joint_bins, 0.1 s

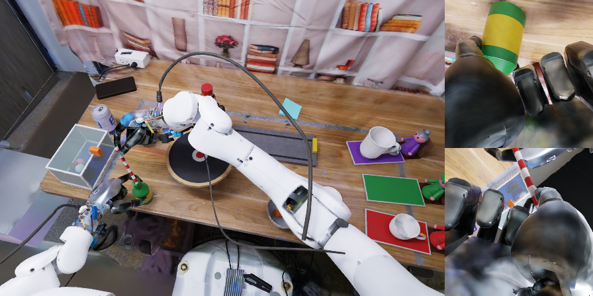R joints -7 10 -59 -81 -17 -35 50, 381 375 244, -63 62 -46, -77 -51 37, 5, tips 47 -160 232, 46 -174 232, 36 -145 142, 59 -145 137, 72 -151 118. L joints 115 56 -11 -114 5 -3 28, 352 349 56, 37 -55 -75, 83 55 1, 49, tips -47 145 226, -48 207 224, -21 160 127, 2 159 126, 18 171 111. Camera 30 28 884, 54 9 -84, 16 -99 0

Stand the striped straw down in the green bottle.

129 129 128 131 128 130 127 0 128 128 128 128 128 128 128 128 128 128 128 128 128 128 128 128 128 128 128 128 128 128 6 128 128 128 128 128 128 128 128 128 128 128 128 128 128 128
